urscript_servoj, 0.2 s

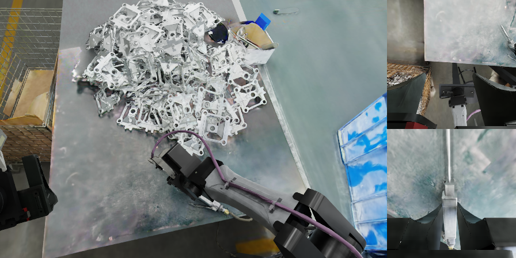R joints 34 102 60 -30 -2 -7, 282 -38 16, 24 21 -95, 66 -75 0, 23. L joints 12 85 110 -88 5 10, 270 279 304, 47 1 -88, 2 -100 0, 87. Camera 124 -4 763, 43 -11 -90, -25 -97 0
servoj([0.5861, 1.7744, 1.0542, -0.5290, -0.0388, -0.1264]) # right
rq_move(188) # right
servoj([0.2117, 1.4797, 1.9208, -1.5305, 0.0923, 0.1695]) # left
rq_move(0) # left

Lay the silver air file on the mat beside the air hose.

servoj([0.5762, 1.7253, 1.1365, -0.6595, -0.0428, -0.1344]) # right
rq_move(255) # right
